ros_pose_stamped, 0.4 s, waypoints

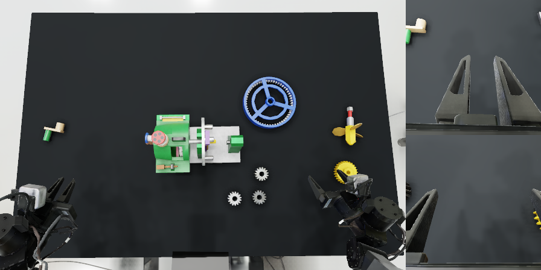R 313 -344 84, 75 25 -61, 18 -97 -18, 90. L 297 340 191, 78 -12 -61, -16 -99 0, 21. Camera 325 3 853, 14 0 -99, 0 -100 0
right_pose: {position: {x: 0.3128, y: -0.3444, z: 0.0838}, orientation: {x: -0.895, y: -0.044, z: -0.427, w: 0.119}}
right_gripper: {position: 0.0901}
left_pose: {position: {x: 0.2973, y: 0.3396, z: 0.1906}, orientation: {x: 0.896, y: -0.069, z: 0.437, w: 0.036}}
left_gripper: {position: 0.0214}

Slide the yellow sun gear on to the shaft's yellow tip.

right_pose: {position: {x: 0.2940, y: -0.4287, z: 0.0477}, orientation: {x: -0.925, y: 0.128, z: -0.355, w: -0.033}}
right_gripper: {position: 0.0902}
left_pose: {position: {x: 0.2973, y: 0.3395, z: 0.1906}, orientation: {x: 0.896, y: -0.069, z: 0.437, w: 0.036}}
